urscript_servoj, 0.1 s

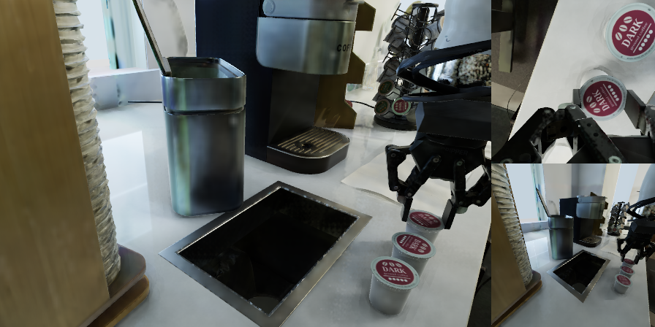R joints -1 -19 0 -159 -1 141 80, 374 -4 53, 0 0 -100, 99 17 0, 49. Camera 427 454 297, 41 -81 -42, -89 -46 4
servoj([-0.0193, -0.3374, 0.0078, -2.7724, -0.0135, 2.4534, 1.3936])
rq_move(114)

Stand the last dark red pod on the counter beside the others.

servoj([-0.0177, -0.3364, 0.0070, -2.7718, -0.0135, 2.4534, 1.3936])
rq_move(143)
